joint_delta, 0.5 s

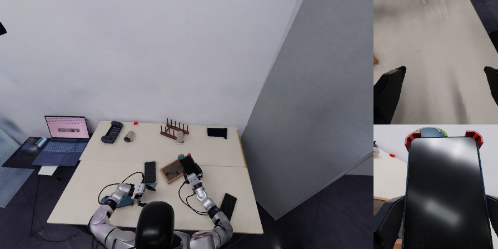R joints -34 -41 38 7 24 -12 -15, 406 -118 149, 93 36 10, 29 -87 39, 80. L joints -47 64 -56 22 -50 -18 -74, 256 102 82, -11 -90 -43, -99 12 1, 82. Camera -101 -68 1036, 70 -3 -71, -2 -100 2

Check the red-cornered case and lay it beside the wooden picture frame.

R473491460434687749451486 L500500500500500500500501
